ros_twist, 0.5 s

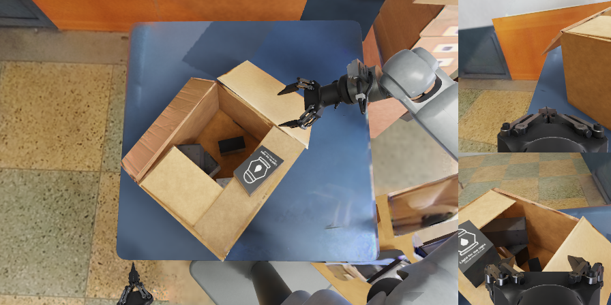R 456 -376 372, 48 57 -67, 72 -69 -8, 89. L 425 211 232, 78 -37 -50, -50 -85 -16, 0. Camera 357 -101 1138, 13 -12 -98, -68 -74 0

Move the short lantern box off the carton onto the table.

right_twist: {linear: {x: 0.052, y: 0.108, z: 0.054}, angular: {x: -0.01, y: 0.17, z: 0.68}}
right_gripper: {position: 0.089}
left_twist: {linear: {x: 0.028, y: -0.006, z: 0.067}, angular: {x: 0.37, y: 0.28, z: -0.56}}
left_gripper: {position: 0.000}
